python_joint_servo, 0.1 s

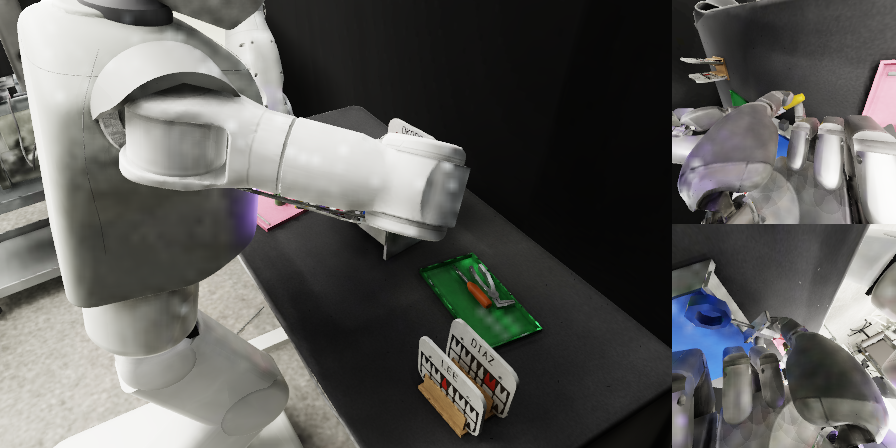R joints 89 -41 -25 101 -106 9 -2, 367 -36 112, -9 7 -99, -78 -63 3, 16, tips -47 -81 194, -45 -104 194, -30 -74 98, -9 -79 96, 11 -86 85. L joints 118 -18 -65 118 3 -36 -17, 290 53 107, -31 -49 -81, 65 51 -56, 9, tips -45 86 191, -46 105 194, -25 80 101, -5 81 94, 14 86 83. Camera -126 -782 819, 40 66 -63, 86 -52 0
right.servo_j([1.545, -0.716, -0.436, 1.764, -1.852, 0.156, -0.026])
right.gripper.move(0.016)
right.move_thumb(-0.047, -0.081, 0.194)
right.move_index(-0.045, -0.104, 0.194)
right.move_middle(-0.030, -0.074, 0.098)
right.move_ring(-0.009, -0.079, 0.096)
right.move_little(0.011, -0.086, 0.085)
left.servo_j([2.060, -0.315, -1.131, 2.064, 0.047, -0.636, -0.303])
left.gripper.move(0.009)
left.move_thumb(-0.045, 0.086, 0.191)
left.move_index(-0.046, 0.105, 0.194)
left.move_middle(-0.025, 0.080, 0.101)
left.move_ring(-0.005, 0.081, 0.094)
left.move_little(0.014, 0.086, 0.083)

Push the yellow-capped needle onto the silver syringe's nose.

right.servo_j([1.545, -0.716, -0.436, 1.764, -1.850, 0.153, -0.021])
right.gripper.move(0.000)
right.move_thumb(-0.048, -0.081, 0.194)
left.servo_j([2.066, -0.318, -1.132, 2.072, 0.046, -0.638, -0.303])
left.gripper.move(0.000)
left.move_thumb(-0.045, 0.086, 0.192)
